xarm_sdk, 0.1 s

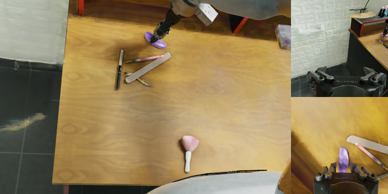R 644 -99 20, 13 16 -98, -78 63 0, 37. L 298 588 283, 72 -39 -57, -47 -88 1, 102. Camera 5 197 849, 44 -25 -86, -11 -97 22
right.set_servo_cartesian([644.2, -98.8, 19.8, -179.8, 12.0, -129.1])
right.set_gripper_position(306)
left.set_servo_cartesian([297.6, 588.1, 283.1, 178.5, -55.3, -26.7])
left.set_gripper_position(850)

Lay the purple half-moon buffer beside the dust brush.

right.set_servo_cartesian([643.5, -98.5, 15.9, -179.9, 11.9, -129.1])
right.set_gripper_position(318)
